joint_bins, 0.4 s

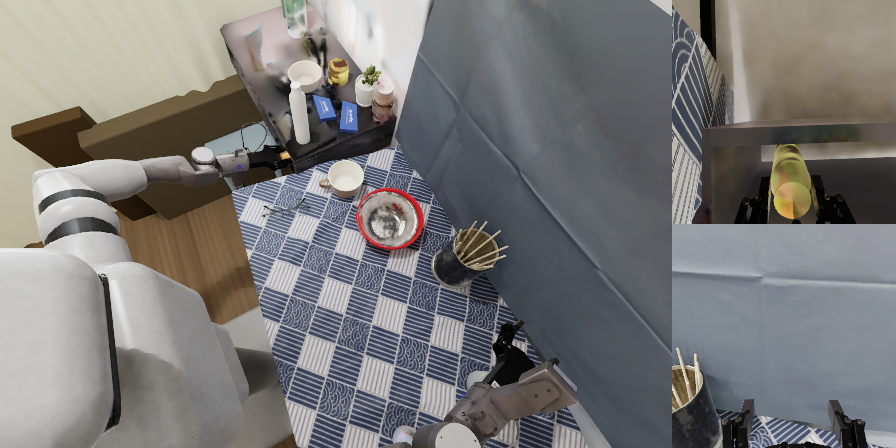R joints 9 11 3 -116 5 51 10, 569 -240 249, 95 14 -29, 14 -99 0, 70. L joints 36 50 -10 -82 129 12 13, 388 522 -9, 92 0 -39, 0 100 0, 38. Camera 245 -99 849, 19 35 -92, 89 -46 0

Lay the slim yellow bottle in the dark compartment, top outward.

128 128 128 128 128 128 128 255 73 127 166 161 129 129 130 0
